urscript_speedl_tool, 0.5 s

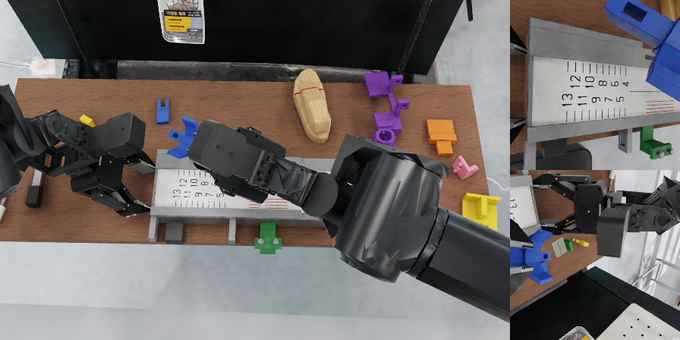R -69 681 354, -66 52 55, 40 -37 84, 18. L -174 816 349, 57 82 -1, -1 0 -100, 62. Camera 936, 0 91 42, 100 0 0

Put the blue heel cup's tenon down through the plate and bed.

speedl(in_tool([-0.049, -0.006, -0.022, 0.45, -0.44, -0.32]), a=5) # right
rq_move(255) # right
speedl(in_tool([0.000, 0.000, 0.000, 0.00, 0.00, 0.00]), a=5) # left
rq_move(108) # left
